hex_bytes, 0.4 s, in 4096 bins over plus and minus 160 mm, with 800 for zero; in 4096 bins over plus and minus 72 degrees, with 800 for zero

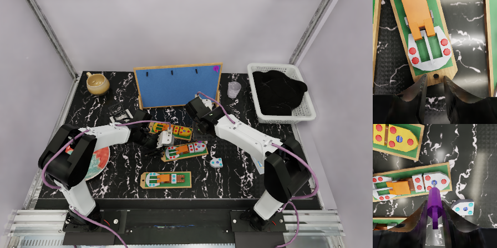R 75 775 428, -3 89 46, 100 1 6, 17. L -87 864 400, 70 71 -5, -6 0 -100, 22. Camera 889, 2 84 54, 100 -2 0

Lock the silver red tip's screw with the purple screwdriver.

8647F277181680D7E2FD8804806803800804802BC0
